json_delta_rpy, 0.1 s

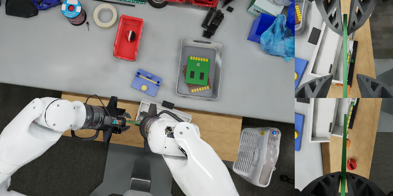R 368 25 230, 0 26 -97, -100 0 0, 4. L 368 87 217, 0 -58 -82, -100 0 0, 27. Camera 419 25 1004, 6 1 -100, 15 -99 0

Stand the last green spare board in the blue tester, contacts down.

{"right": {"grip": 0.00}, "left": {"position": {"x": 0.6, "y": 1.0, "z": 2.4}, "rotation": {"roll": -0.1, "pitch": -0.1, "yaw": 0.1}, "grip": 0.36}}
